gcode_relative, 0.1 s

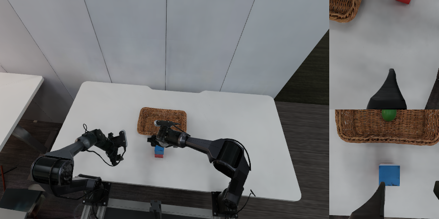R 232 -3 169, 28 2 -96, 1 -100 -1, 79. L 181 225 126, 11 -30 -95, -94 -34 0, 67. Camera -174 -25 1059, 57 3 -82, 7 -100 1

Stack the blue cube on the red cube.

T1 G91 G1 X-0.3 Y-2.7 Z1.4 A0.0 B0.0 C0.0 S79.5
T2 G91 G1 X0.0 Y0.0 Z0.0 A0.0 B0.0 C0.0 S67.9
